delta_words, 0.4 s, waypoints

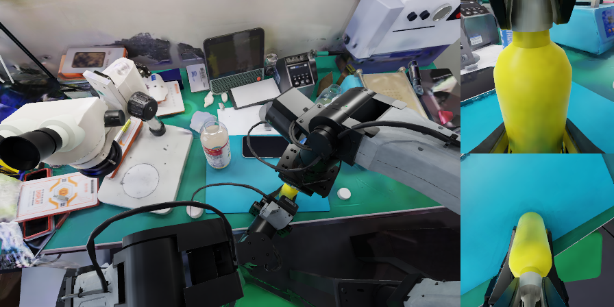R 140 474 146, 1 100 -1, 84 -1 -54, 16. L 138 555 143, 60 10 79, 79 1 -61, 35. Camera 596, -1 91 42, 100 1 0

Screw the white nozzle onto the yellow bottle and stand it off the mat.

R close 14 L left 1 away 1 tipaway 0 open 34
